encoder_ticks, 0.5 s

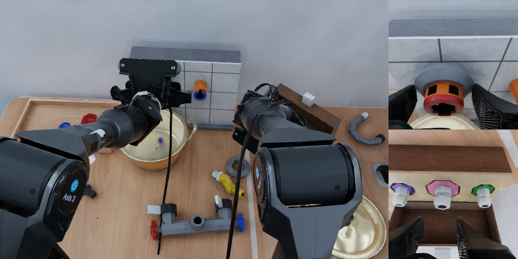R joints 3 96 -53 -64 37 -82, 396 -225 108, 53 -48 -70, 67 74 0, 40. L joints -19 92 -48 -57 -18 47, 442 80 160, 88 0 -47, 0 -100 0, 66. Camera -133 -41 702, 64 4 -77, 6 -100 0
2078,3144,1440,1321,2467,1115,40,1828,3094,1502,1394,1846,2585,66

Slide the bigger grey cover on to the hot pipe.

2078,3144,1440,1321,2467,1115,40,1838,3110,1478,1412,1854,2584,26
